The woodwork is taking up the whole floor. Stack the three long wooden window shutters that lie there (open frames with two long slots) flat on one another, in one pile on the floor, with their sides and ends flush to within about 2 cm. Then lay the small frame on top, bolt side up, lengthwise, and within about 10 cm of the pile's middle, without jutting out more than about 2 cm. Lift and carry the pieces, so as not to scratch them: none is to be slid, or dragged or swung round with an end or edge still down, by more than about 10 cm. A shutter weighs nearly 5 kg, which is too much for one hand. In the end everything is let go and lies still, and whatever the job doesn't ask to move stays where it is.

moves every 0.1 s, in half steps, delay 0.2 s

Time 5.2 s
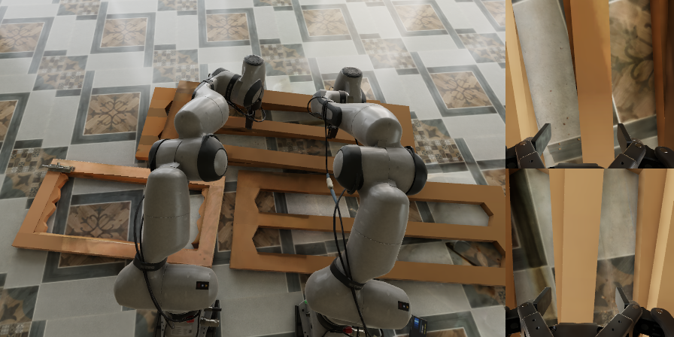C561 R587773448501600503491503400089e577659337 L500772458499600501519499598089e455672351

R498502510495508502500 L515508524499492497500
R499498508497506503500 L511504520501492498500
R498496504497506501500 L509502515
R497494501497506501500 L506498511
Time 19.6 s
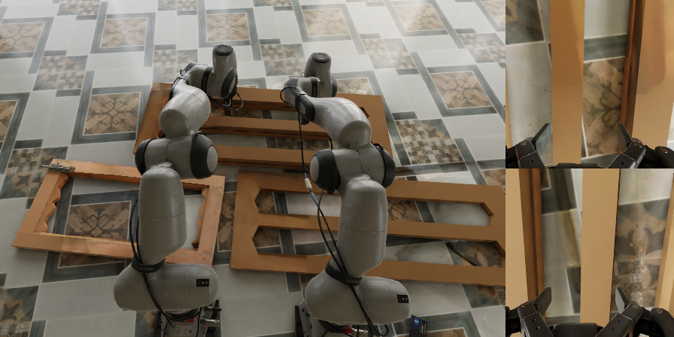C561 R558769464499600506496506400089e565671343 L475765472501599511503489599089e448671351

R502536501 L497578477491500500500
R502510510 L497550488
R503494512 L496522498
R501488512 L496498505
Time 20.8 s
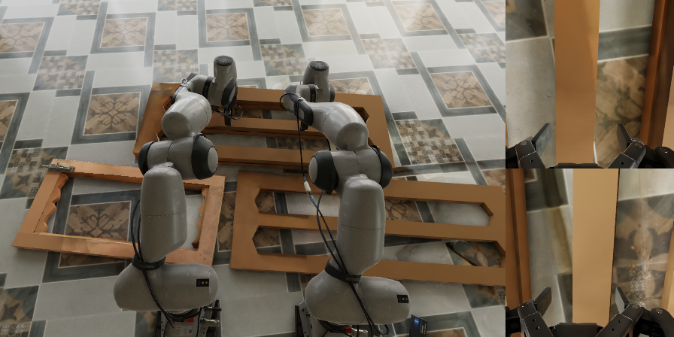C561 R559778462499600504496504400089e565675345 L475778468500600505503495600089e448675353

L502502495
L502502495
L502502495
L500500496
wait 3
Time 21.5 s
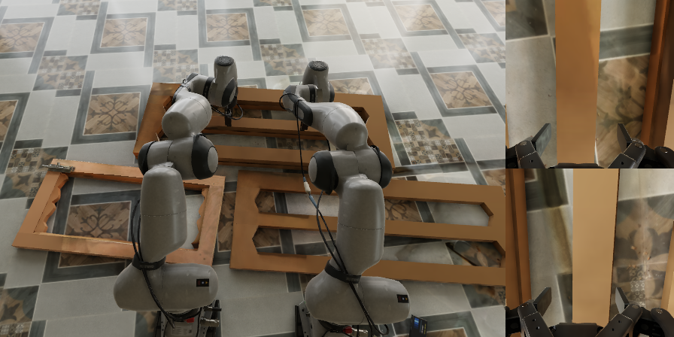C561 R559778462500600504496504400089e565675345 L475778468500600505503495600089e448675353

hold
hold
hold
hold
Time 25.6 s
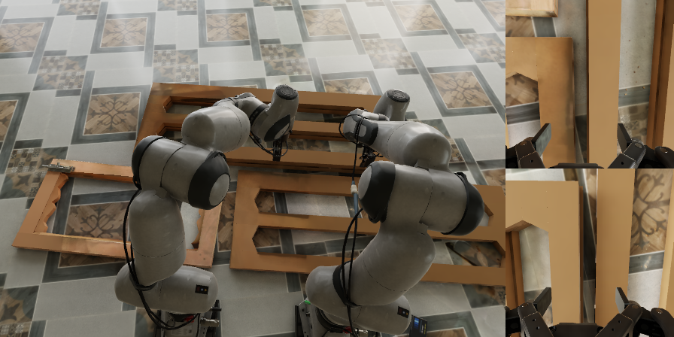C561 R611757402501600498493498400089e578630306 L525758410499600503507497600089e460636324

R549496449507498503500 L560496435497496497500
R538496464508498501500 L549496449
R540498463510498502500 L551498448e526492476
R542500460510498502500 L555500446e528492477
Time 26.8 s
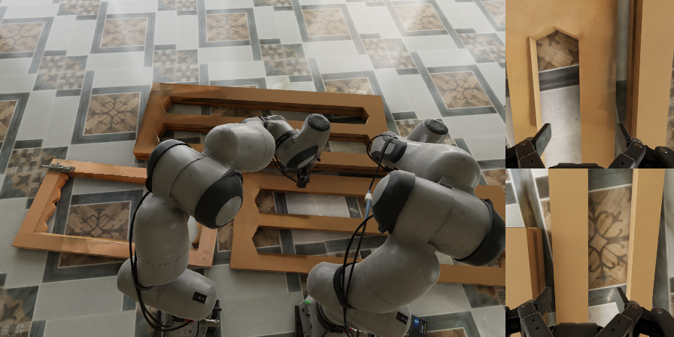C561 R632760376499600498493498400089e581625295 L547761383499600502508498600089e468634316

R556514457507498499500 L562516444
R546510470507498499500 L552514457
R549512469507498499500 L557520455
R551516468507498499500 L559528456
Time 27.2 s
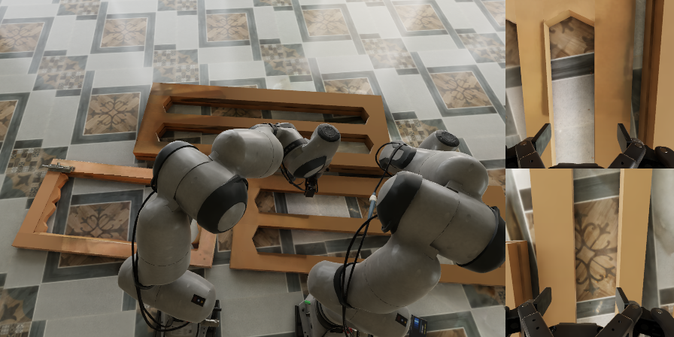C561 R639763367499600498492497400089e583625293 L554762375499600501507499600089e471634315

R560522459507498499500 L566534450
R550518472507498499500 L554530463e539518500
R552524471507498499500 L557532460e544522500
R557530471507498499500 L559536461498500499500
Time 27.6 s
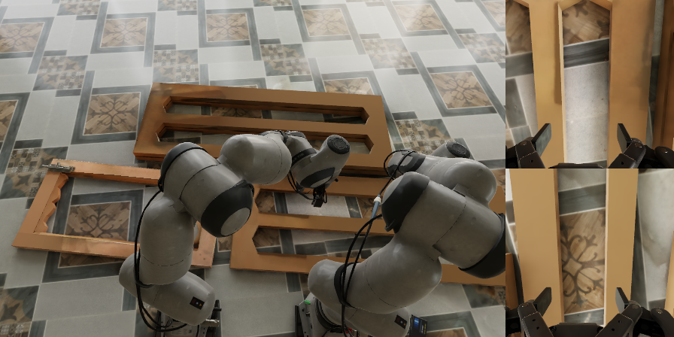C561 R646766359499600497492497400089e584625292 L561765366499600501507499600089e474635314

R564538465507496499500 L567538453
R554532476505498498500 L553532469
R557536475505498498500 L557536471e553528495
R556536477505498498500 L556536477e556530492
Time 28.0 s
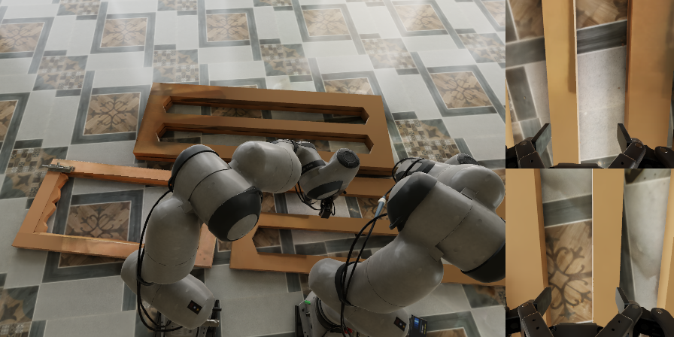C561 R652769350499600498492498400089e587626292 L567769357500600501508499600089e479636313

R556536477505498498500 L560536474
R555536479506498496500 L561534472
R545526492506498496500 L550526485
R540524498506496496500 L544524493
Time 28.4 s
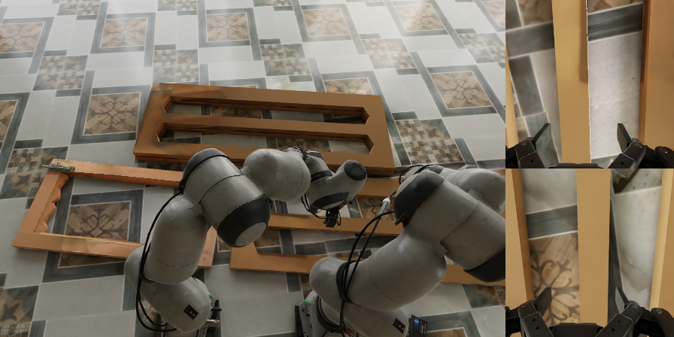C561 R657773344498600498492498400089e590627292 L572774351499600501509499600089e484638311

R536520503505496498500 L539522500e542524488
R536520503505498498500e516516523 L537522501e545522483
R535518505506498496500e516516523 L537520497
R536518507504498495500 L537518495
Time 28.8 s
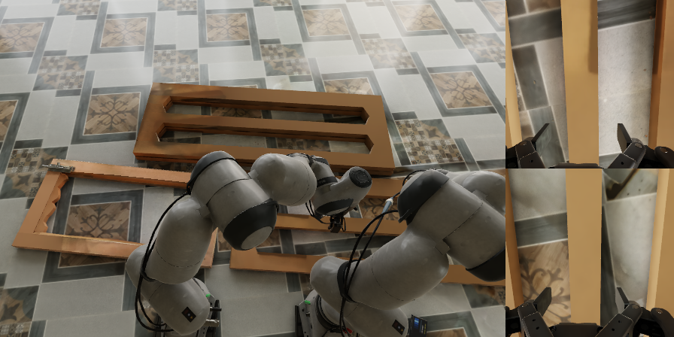C561 R660776340498600498492498400089e593628293 L576776347499600501508499600089e487640310

R535516511504498495500 L536516498
R535516511504498495500 L534516502
R535516511504496495500 L534516502e537522486
R534512513504496495500 L531514505e535520485
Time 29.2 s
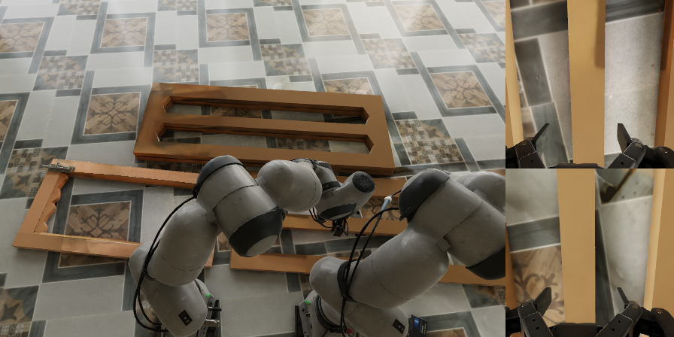C561 R662778337498600498491498400089e593629294 L578778345499600501508499600089e490640308

R530510516504498495500 L528512506
R529508519504498495500 L527510508
R528506521504498495500 L524508511
R528506521503498497500 L522508514
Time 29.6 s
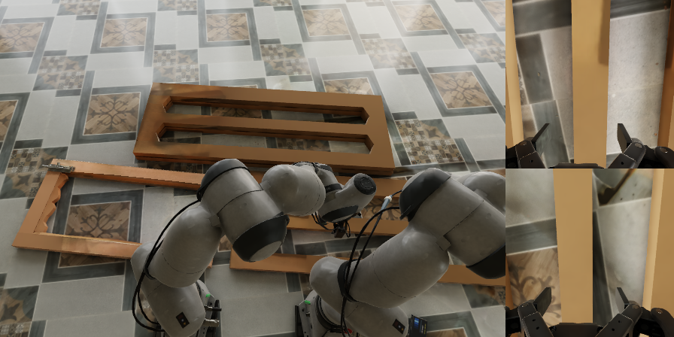C561 R663779336498600498492498400089e594629295 L579779343499600501506499600089e492641306

R528506521503498497500 L519508511
R524506519 L515508506
R518506514 L508504501
R509506509
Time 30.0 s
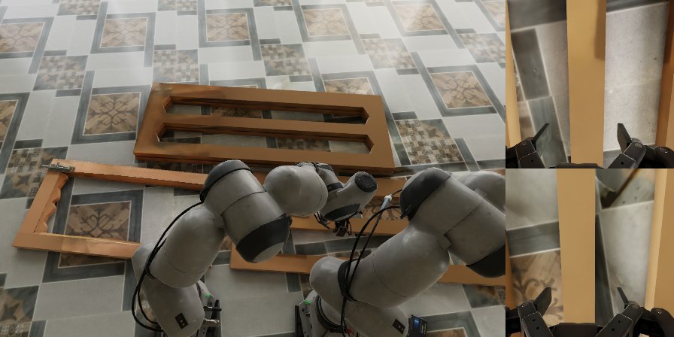C561 R665779337499600499492499400089e595630295 L581779345500600501507499600089e494642306

R503502503 L497498497
L495496498
R496496500 L495496498
R496496500 L495496498
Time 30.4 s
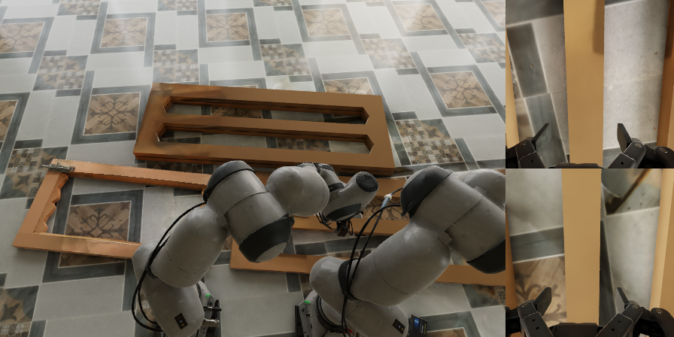C561 R667780339500600499493499400089e596631297 L583780345500600500507500600089e495644306

R496496500 L495494498
R496496500 L496494498
R496496500 L496494498
R496496498 L496494498
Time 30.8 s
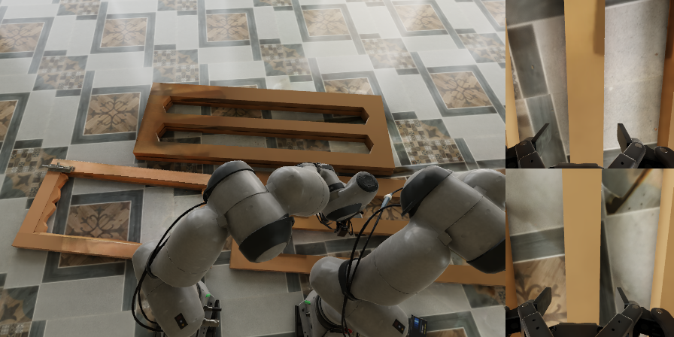C561 R667780339500600499493499400089e596631297 L582780345500600500507500600089e495643306

R496496498 L496496498
R496496498 L496496498
R496496498 L496498498
R496496498 L496498498
R496496498 L496500498
R496498498 L496500498
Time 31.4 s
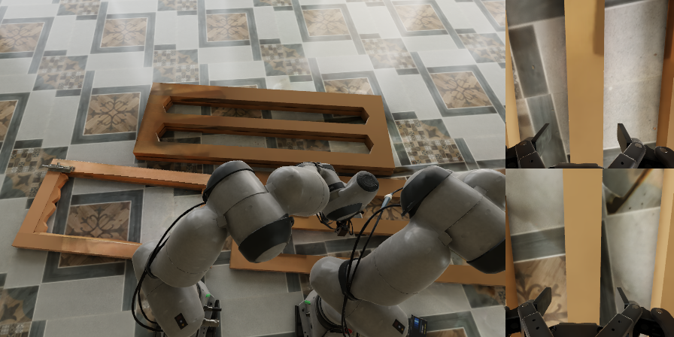C561 R667780339500600500493500400089e596631297 L582780345500600500507500600089e495643306

R495500498 L496502498
R495500496 L496502498
R495500496
hold
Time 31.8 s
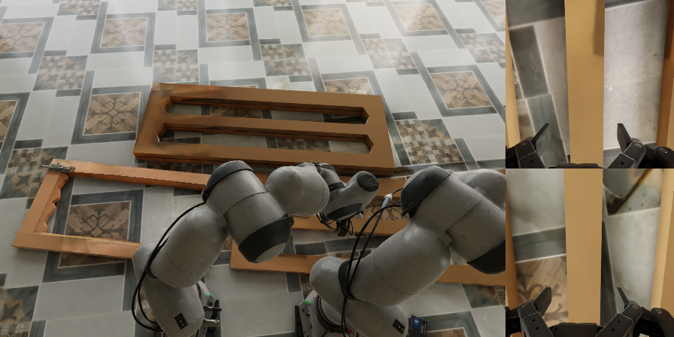C561 R667780339500600500493500400089e596631297 L582780345500600500507500600089e495643306

hold
hold
hold
hold
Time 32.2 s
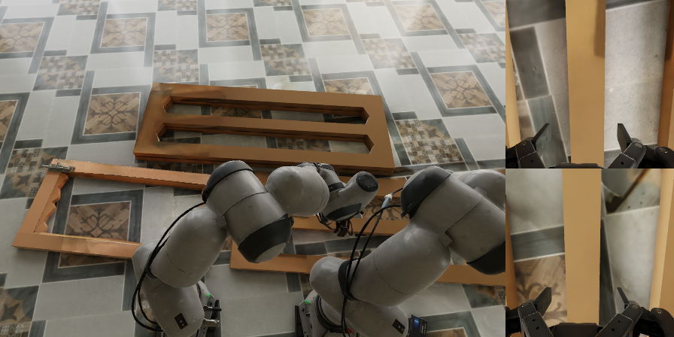C561 R666780339499600500493500400089e596631297 L582780345499600500507500600089e495643306

hold
R500522500 L502520501
R502538501 L502536501
R502546501 L504546502
R507554503 L506552505
R509554504 L508552506e535530496
R511550505 L510548507e535530491
R513544506 L513542506
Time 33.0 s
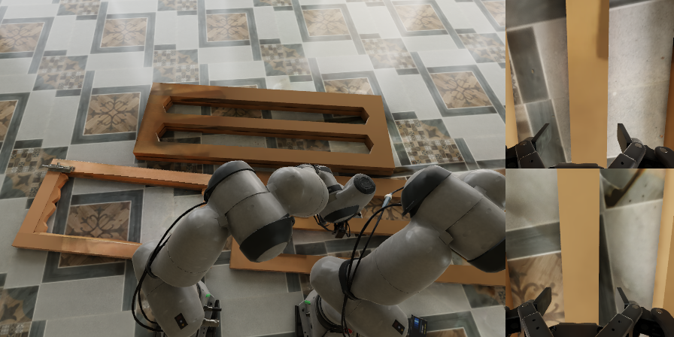C561 R665783338498600500492500400089e597632298 L581784344499600500507500600089e496644306

R515534506 L516532503
R516532507 L515528505
R518530508 L515528506
R518534508 L514532508e529524489
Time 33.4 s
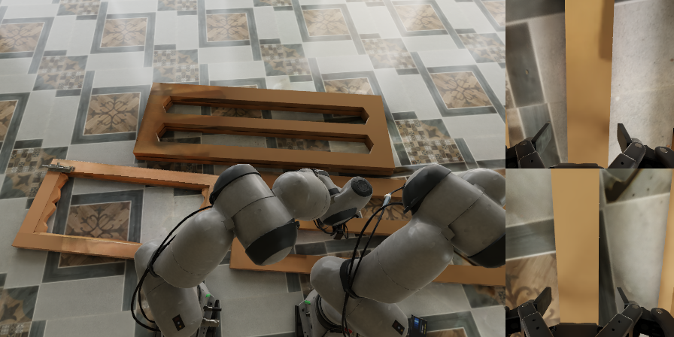C561 R664787338498600499492499400089e599634300 L580788344499600500505500600089e498646305

R518532508 L514530508e530524487
R518528508 L516526507
R518522508 L517522505
R519518511 L519518506
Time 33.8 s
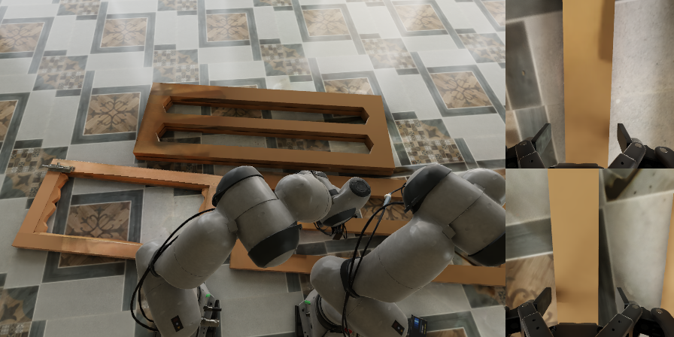C561 R664790338498600500492499400089e600635301 L580790344499600499505501600089e500647304

R519516511 L518516508
R517516510 L516516509
R513514506 L515516506
R507510503 L513512506
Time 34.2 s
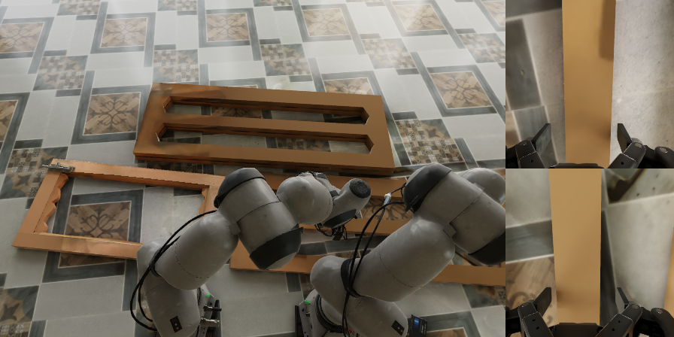C561 R665791338499600500492500400089e601636302 L580791344499600500506500600089e501648303

L510508502
L505502502
R498494499
R496494498 L498496499
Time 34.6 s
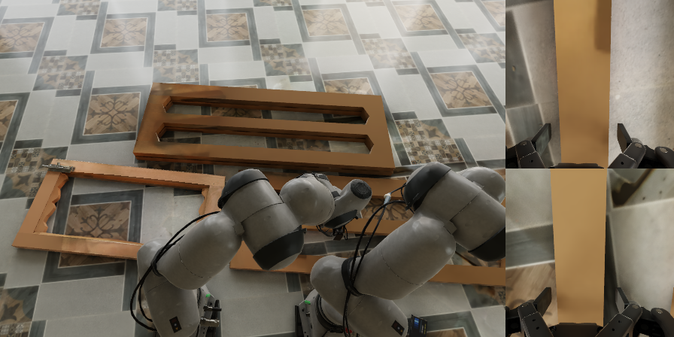C561 R667793339499600500493499400089e603638303 L582793345500600500507500600089e502650304

R496494498 L496496498
R496494498 L495496498
R496494498 L495496498
R496494498 L495496498
R496494498 L495496498
R496494498 L495496498
R495496498 L495496498
R495496498 L495496498
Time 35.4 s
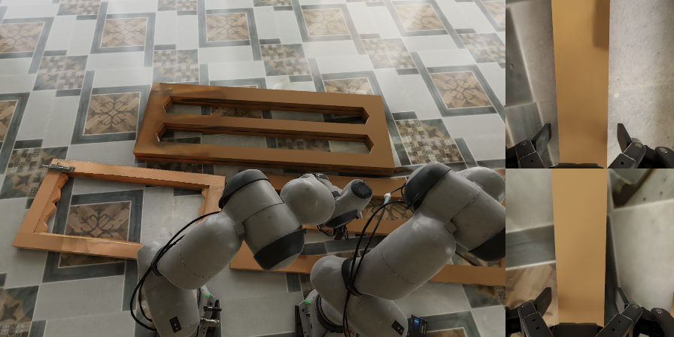C561 R667793339500600500493500400089e603638303 L583793345500600500507500600089e503650304

R494498495 L495496498
R494500495 L495496498
R495500496 L495496498
L496496498
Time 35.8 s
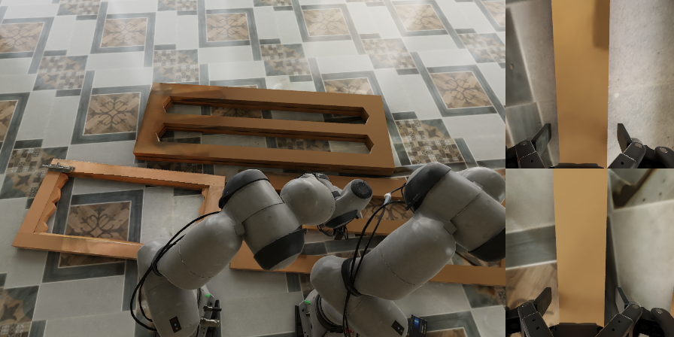C561 R667792339500600500493500400089e602637303 L582793345500600500507500600089e502650304

hold
hold
hold
R500500500500500500460 L500502500499500502460
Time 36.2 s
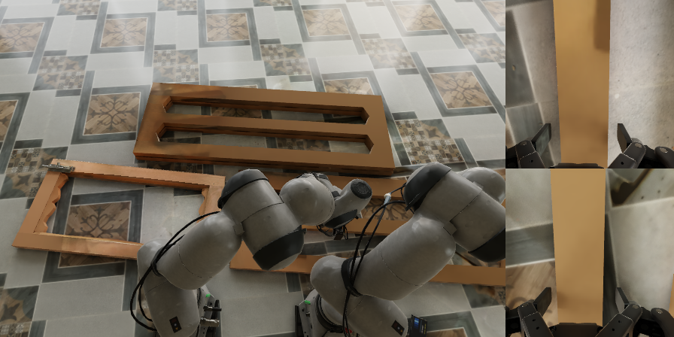C561 R666792339499600500493500400089e602637303 L582792345500600500507500600089e502649303

R500500500500500500460 L500502500499500502460
R500500500500500500460 L500502500499500502460
R500500500500500500460 L502502501500500500460
R500500500500500500460 L502502501500500500460
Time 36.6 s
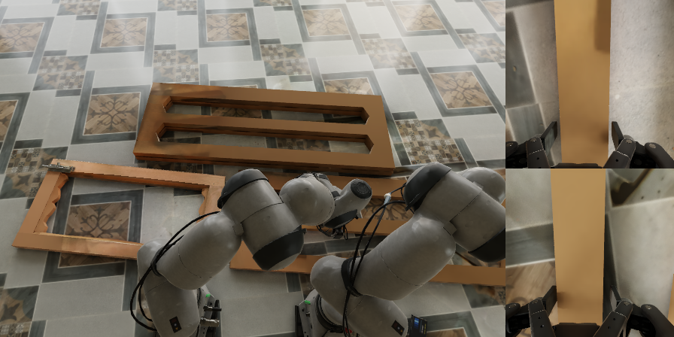C561 R666792339499600500493500400071e602637303 L582792345500600500507500600071e502649303

R501502494500500500460 L502502496500500500460
R501502494500500500460 L502502496500500500460
R501502494500500500460 L502502496500500500460
R501502494 L502502496
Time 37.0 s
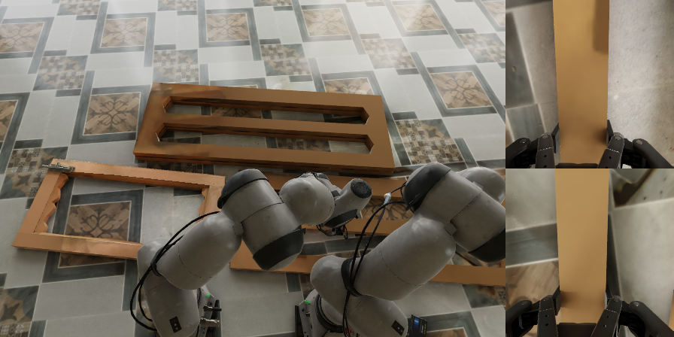C561 R666792340500600500493500400058e602637303 L582792345500600500507500600058e502649303

R501502494 L502502496
R501502494 L502502496
R501502494 L502502496
R501502494 L502502496
R501502494 L502502496
R501502494 L502502496
R501502494 L502502496
R501502494 L502502496
R501502494
R501502494
R501502494
R501494494 L502494496
R501486494 L502486496
R501486494 L502486496
R501486494 L502486496
R501486494 L502486496
R501486494 L502486496
R501486494 L502486496
R501486494 L502486496
R501486494 L502486496
R501486494 L502486496
R501476494 L502476496
R501466494 L501466498
R501468494 L502466496
R501468494 L502466496
R501468494 L503466499
R500468496 L503466499
R500468496 L503466499
R502468496 L503466499
R503468499 L504468502
R500500500 L500500500500500500490
R500500500 L500500500
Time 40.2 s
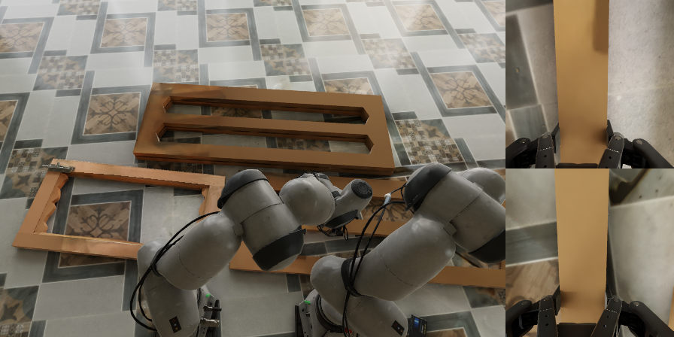C561 R666792338499600500492500400058e602637302 L581792344498600500507500600058e502649303

hold
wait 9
R501496503500500500531 L501496503500500500531
R501494503500500500531 L501494503500500500531
R501494503500500500531 L501494503500500500531
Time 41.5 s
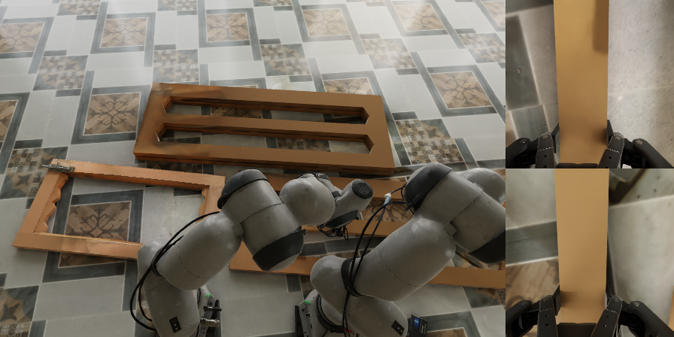C561 R666792338499600500492500400058e602636302 L581792344498600499507501600058e502649303

R499498502500500500524 L495502502499500502524
R497508503497500501514 L482522505500498504514
R497514503 L478536505500498504505
R498518504 L481540509
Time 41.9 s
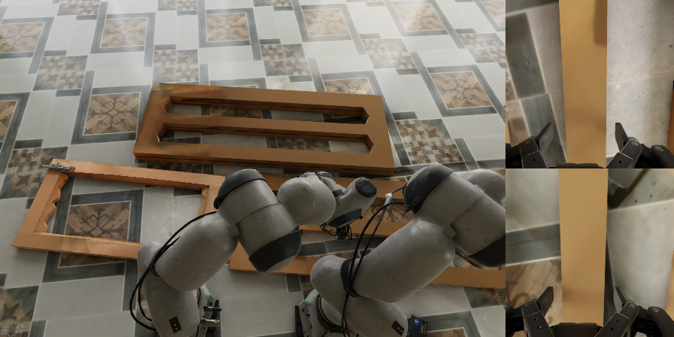C561 R666789338500600501493501400087e601635300 L584786343501600500508500600087e500647302

R500516504 L491532511
R500516504 L502522514
R504512506 L510512513
R506508505 L512502508
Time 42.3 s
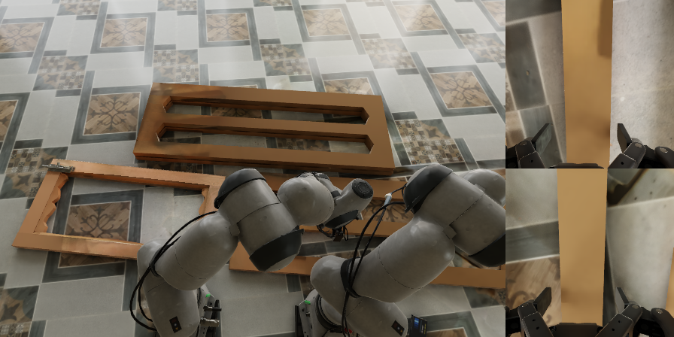C561 R665790337500600501493501400089e601635301 L580790343498600499507501600089e501647303

R511504505 L513498506
R510500502 L509496504
R506498501 L505498502
hold
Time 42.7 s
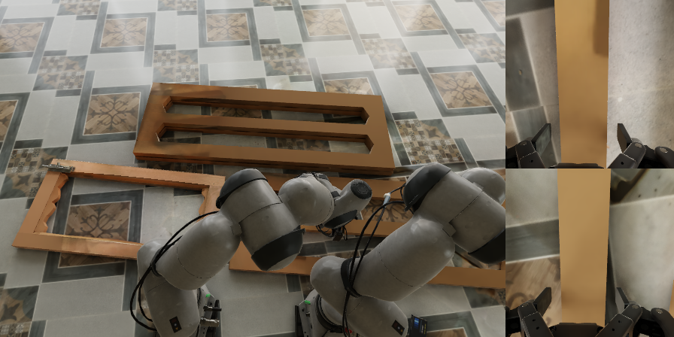C561 R666791338499600500493500400089e601636302 L581791344499600500507500600089e501648303

hold
hold
hold
hold
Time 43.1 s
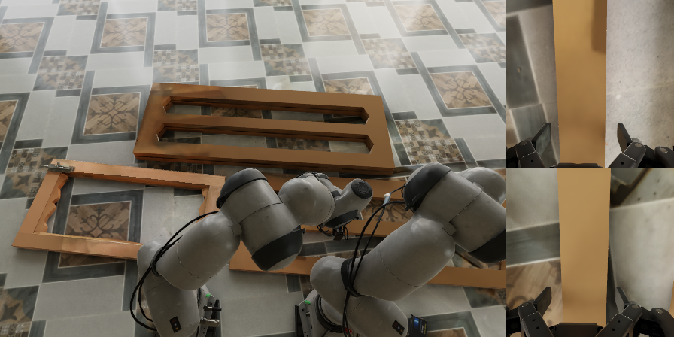C561 R666791338500600500493499400089e602636302 L581791344499600500507500600089e501648303

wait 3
R497504497503500499500 L502502496
R497508497 L502508495
R497508497 L502508495
R497508497 L502506496
R497506497 L503504499
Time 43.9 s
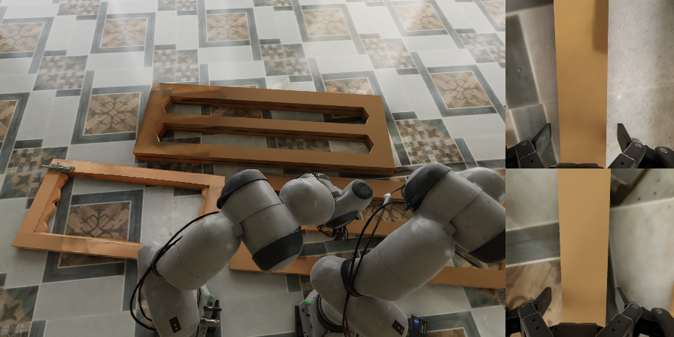C561 R666791338499600499493499400089e602636302 L581792344499600500507500600089e502649303

R499506497
R501504498
hold
R501502503
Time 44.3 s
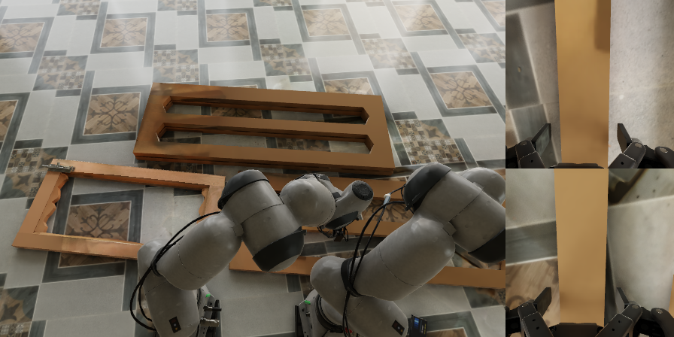C561 R666792337499600499493499400089e602637302 L582792343499600500507500600089e502649303

R500502504
R498500504
hold
R499500502502500501460 L500500500499500497460
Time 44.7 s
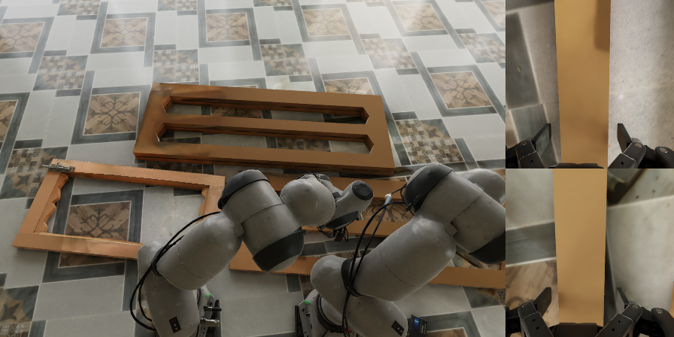C561 R666792337500600500492500400089e602637302 L582792344499600500507500600089e502649303

R500500500502500501460 L500500500499500497460
R500500500500500500460 L500500500498500499460
R501500498500500500460 L498500499498500499460
R500500500500500500460 L498500499498500499460
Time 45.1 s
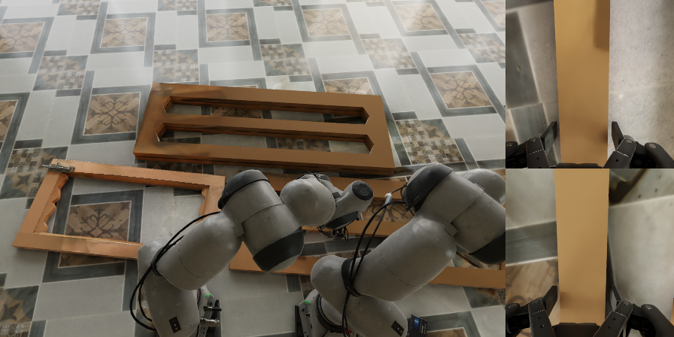C561 R666792338500600501493501400071e602637302 L582792344499600500507500600071e502649303

R501500498500500500460 L497500497498500499460
R501500498500500500460 L497500497498500499460
R501500498500500500460 L497500497498500499460
L497500497
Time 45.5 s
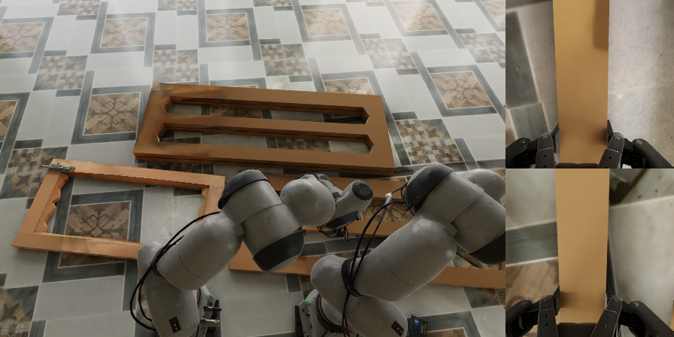C561 R666792338500600501493501400058e602637302 L582792344499600500507500600058e502649303

L497500497
L497500497
L497500497
L497500497
L497500497
L497500497
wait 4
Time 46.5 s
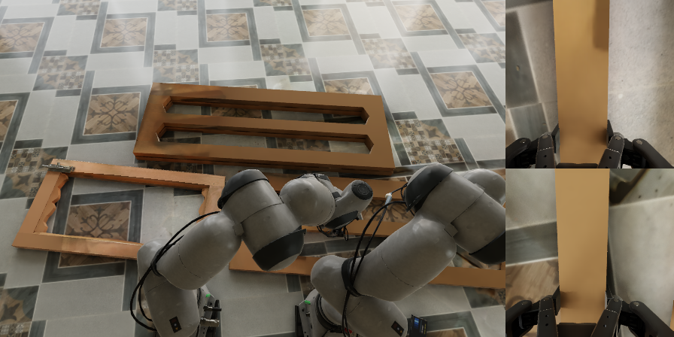C561 R666792338500600501493501400058e602637302 L582792344499600500507500600058e502649303

hold
hold
hold
hold
hold
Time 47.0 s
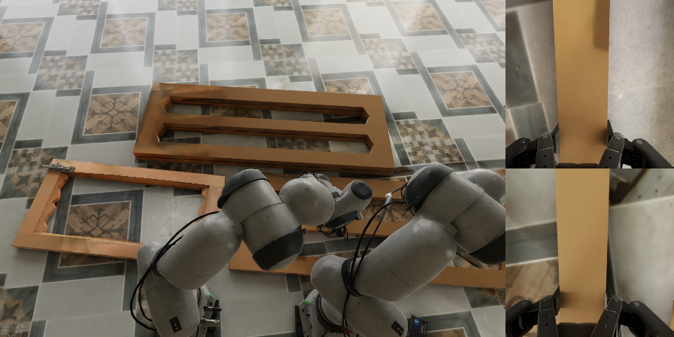C561 R666792338500600501493501400058e602637302 L582792344500600500507500600058e502649303

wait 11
R501492498 L497492497
R501484498 L497484497
R501484498 L497484497
R501484498 L497484497
R501484498 L497484497
R501484498 L497484497
R501484498 L497484497
R500484500 L497484497
R498484499 L497484497
R498484499 L497484497
R499474497 L497474497
R499464497 L497464497
R500500500 L500500500
hold
R501510503
R501510503
R501510503
R501510503
R501510503
R501510503
R501510503
R501510503
R501510503
R501510503
R501510503
R501510503
R501510503
R501510503
R501510503
R501506503500500500531 L502496501500500500531
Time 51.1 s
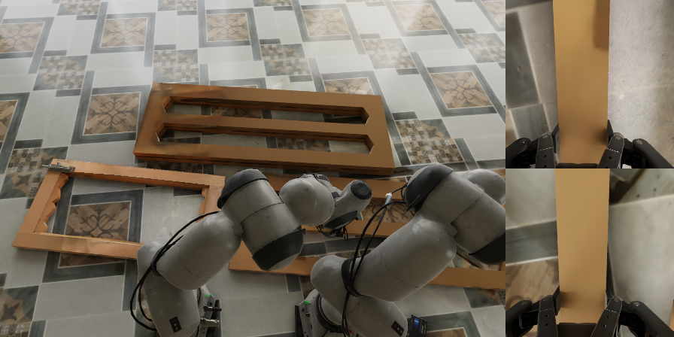C561 R666792337500600501493501400058e602637302 L582792344500600500507500600058e502649303

R501504503500500500531 L502494501500500500531
R501504503500500500531 L502494501500500500531
R499504502500500500524 L506492505501500498524
R497502503499502502514 L512490508503500497514
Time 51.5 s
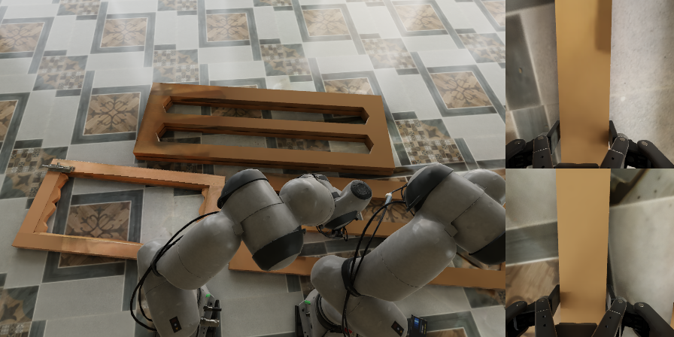C561 R666792337500600502493502400070e602637302 L581793343499600499507501600070e502649303

R494502504 L513488510504500495505
R494502504 L513488510
R496500505 L511490509
R497500503 L509494509
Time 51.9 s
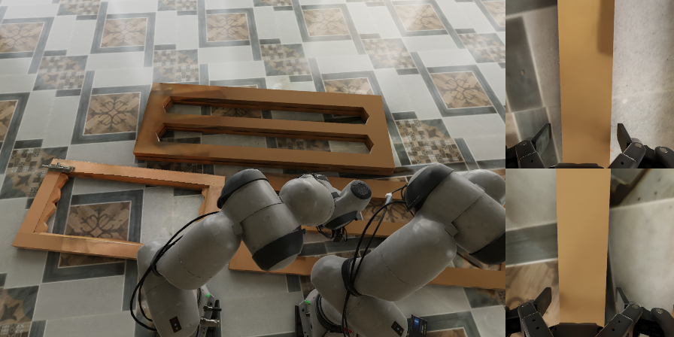C561 R666792337500600502494502400089e603637302 L581792343498600498507502600089e502649303

L506500505
L503502503
L501504503
L499504502
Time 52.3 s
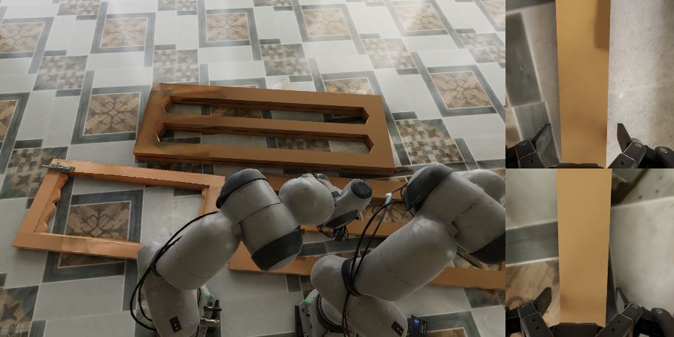C561 R666793337500600502493502400089e603637302 L582791343500600499507501600089e501648303

L497504503
L497504503
L497504503
L497504503
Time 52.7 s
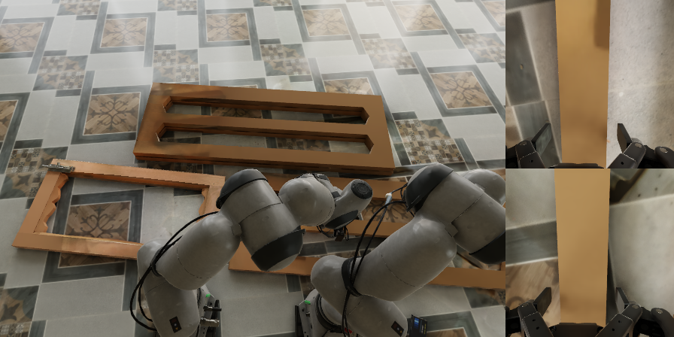C561 R666793337500600502492502400089e603637302 L582791343500600499507501600089e501648303

L499504502
hold
hold
hold
